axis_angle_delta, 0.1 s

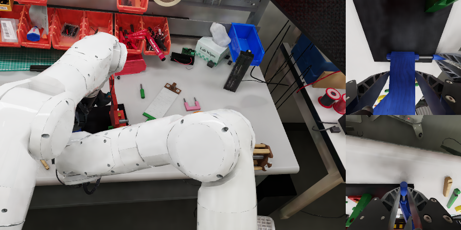R 425 126 30, 48 14 -87, -29 96 0, 14. L 510 170 70, -10 33 -94, -95 -30 0, 52. Camera -15 -8 858, 60 -15 -79, 0 -98 18

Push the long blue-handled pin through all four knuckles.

right position: 0.5 0.1 0.1; rotation: 0.37 0.07 -0.93 0.3; gripper: 0.0
left position: 0.0 0.0 0.0; rotation: 0.13 0.99 0.05 0.1; gripper: 1.1
